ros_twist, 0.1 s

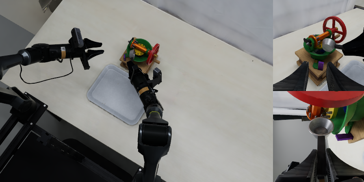R 367 9 155, 53 82 -20, -11 -17 -98, 11. L 341 143 209, 70 -61 -37, -65 -76 0, 25. Camera -31 -272 1307, 26 17 -95, 54 -84 0

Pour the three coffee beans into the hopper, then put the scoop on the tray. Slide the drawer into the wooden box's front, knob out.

right_twist: {linear: {x: 0.000, y: 0.000, z: 0.000}, angular: {x: 0.00, y: 0.00, z: 0.00}}
right_gripper: {position: 0.000}
left_twist: {linear: {x: 0.000, y: 0.000, z: 0.000}, angular: {x: 0.00, y: 0.00, z: 0.00}}
left_gripper: {position: 0.026}
